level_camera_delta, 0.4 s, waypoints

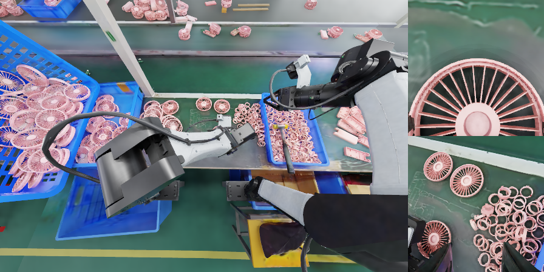R 240 337 266, -45 74 50, 88 26 39, 38. L 83 538 211, -1 83 56, 100 0 2, 88. Camera 554, 0 94 35, 100 0 0

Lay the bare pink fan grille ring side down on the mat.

R499501500500500501501 L497501500500498502460
